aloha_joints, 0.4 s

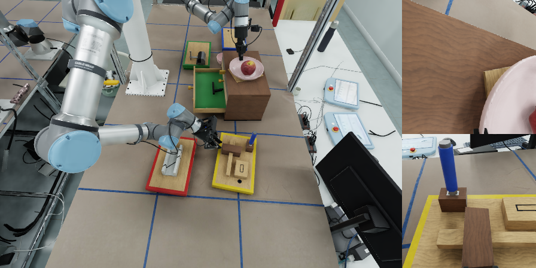R joints 37 -106 104 -34 74 71, 490 -563 107, 68 -6 -73, -12 -99 -3, 30. L joints -46 -148 -76 -113 -125 -88, 606 -39 254, 12 -42 -90, 25 -86 44, 6. Camera 415 -1131 1006, -2 57 -82, 100 5 1
[-0.798, -2.589, -1.322, -1.970, -2.187, -1.529, 0.07, 0.646, -1.854, 1.820, -0.588, 1.290, 1.240, 0.35]

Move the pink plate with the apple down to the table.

[-0.821, -2.606, -1.362, -1.911, -2.207, -1.517, 0.00, 0.646, -1.854, 1.820, -0.588, 1.290, 1.240, 0.34]
